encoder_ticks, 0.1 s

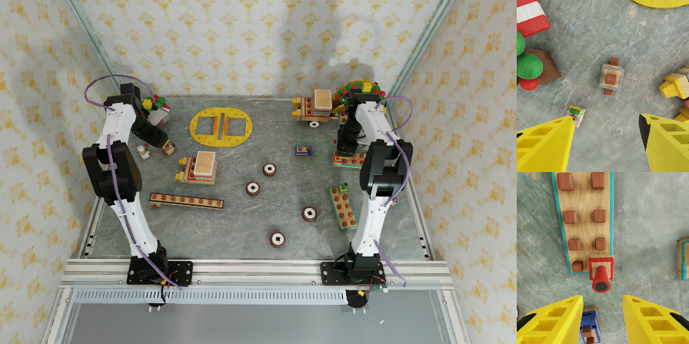R joints -2 123 108 -75 0 97, 415 -311 93, -1 0 -100, -99 14 1, 35. L joints 14 121 106 -63 7 41, 450 370 110, 23 -8 -97, -51 -86 -5, 57. Camera -165 3 954, 49 -1 -87, 0 -100 1
2030,3447,3275,1194,2050,3149,35,2210,3421,3250,1328,2129,2516,57

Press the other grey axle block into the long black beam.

2030,3447,3275,1194,2050,3149,34,2218,3480,3278,1318,2181,2651,58
